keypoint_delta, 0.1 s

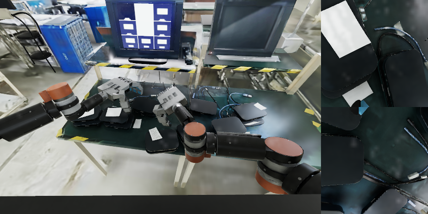R 44 558 458, 35 94 -4, -22 4 -98, 124, tips -101 -39 148, -154 -187 135, -123 -203 134, -96 -222 131. L -179 556 543, 0 100 0, 4 0 100, 122, tips -104 42 146, -145 187 137, -114 201 137, -83 215 136. Base. Head 0 47. Camera 679, -1 73 68, 100 1 0

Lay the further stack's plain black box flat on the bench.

R500500500501499505499500496i500500500m500500500r500500500 L500500500500500505500500496t500500500i500500500m500500500r500500500 B506507500
